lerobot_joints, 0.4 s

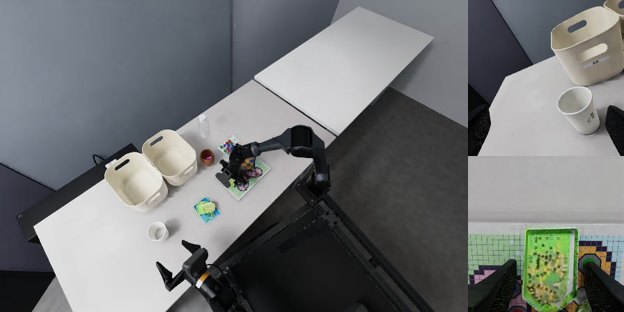R joints 44 116 -71 14 44 -63, 293 -37 32, 0 17 -99, 100 0 0, 60. L joints -8 6 -4 33 17 -4, 180 337 198, 97 18 -18, 8 -87 -48, 100. Camera -7 246 972, 36 -36 -86, -70 -72 1
{"right_j1.pos": 44.5, "right_j2.pos": 115.9, "right_j3.pos": -71.1, "right_j4.pos": 13.8, "right_j5.pos": 43.5, "right_j6.pos": -62.9, "right_grip.pos": 60, "left_j1.pos": -8.4, "left_j2.pos": 5.7, "left_j3.pos": -4.4, "left_j4.pos": 33.3, "left_j5.pos": 17.4, "left_j6.pos": -3.8, "left_grip.pos": 100}

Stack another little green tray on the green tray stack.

{"right_j1.pos": 44.6, "right_j2.pos": 116.8, "right_j3.pos": -71.2, "right_j4.pos": 13.7, "right_j5.pos": 43.3, "right_j6.pos": -62.8, "right_grip.pos": 41, "left_j1.pos": -8.4, "left_j2.pos": 5.7, "left_j3.pos": -4.4, "left_j4.pos": 33.3, "left_j5.pos": 17.4, "left_j6.pos": -3.8, "left_grip.pos": 100}
